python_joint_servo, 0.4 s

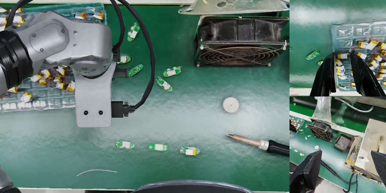R joints 39 -62 -97 -34 70 80 54, 165 -277 265, 72 34 -61, 39 -92 -5, 80. L joints -88 56 -100 0 21 -31 -54, 246 115 20, -1 0 -100, -4 100 0, 24. Camera 109 39 753, 14 1 -99, 3 -100 0
right.servo_j([0.678, -1.086, -1.689, -0.589, 1.223, 1.404, 0.936])
right.gripper.move(0.080)
left.servo_j([-1.535, 0.982, -1.750, -0.006, 0.373, -0.533, -0.946])
left.gripper.move(0.024)

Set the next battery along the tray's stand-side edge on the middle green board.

left.servo_j([-1.542, 0.981, -1.753, -0.005, 0.371, -0.527, -0.951])
left.gripper.move(0.009)
